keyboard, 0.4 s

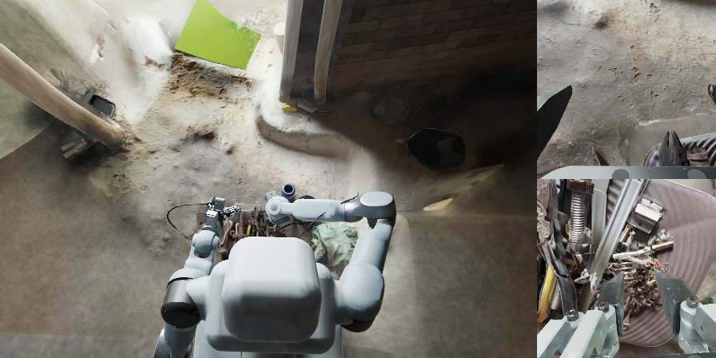R 37 1376 283, 0 100 0, 95 0 31, 27. L -193 1302 391, 14 60 79, 98 1 -18, 101. Camera 1533, 0 94 35, 100 0 0

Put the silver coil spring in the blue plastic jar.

R> a4 f6 s10
